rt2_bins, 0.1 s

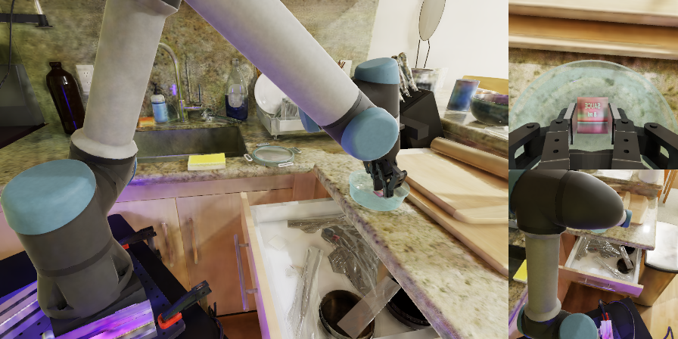R 593 -296 187, 27 -16 -95, -51 -86 0, 28. Camera -7 -453 513, 62 63 -46, 71 -70 0

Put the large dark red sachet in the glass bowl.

0 128 128 128 128 128 128 255
